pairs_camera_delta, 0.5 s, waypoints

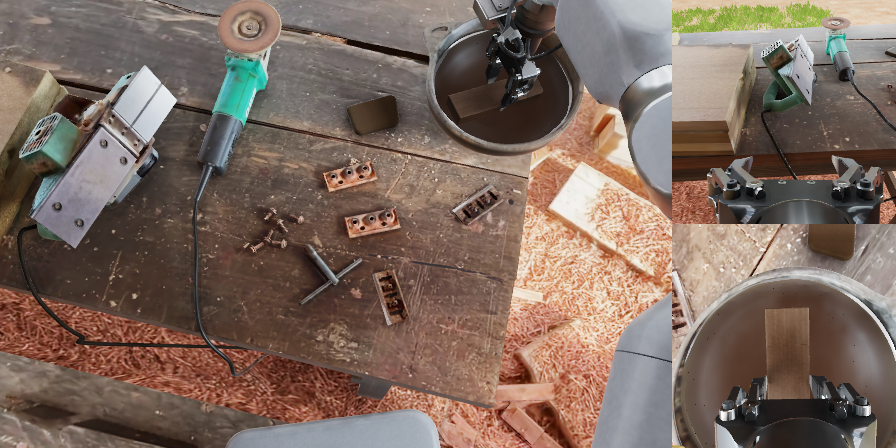R 266 -213 977, -2 39 92, -35 -87 36, 46. L -474 169 720, 20 -50 84, 97 25 -8, 88. Camera 885, 0 -37 -93

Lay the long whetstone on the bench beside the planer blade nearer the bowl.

R: position x=-3 y=+8 z=-113 rotation rx=+5.5 ry=-1.5 rz=-8.5 grip=-15
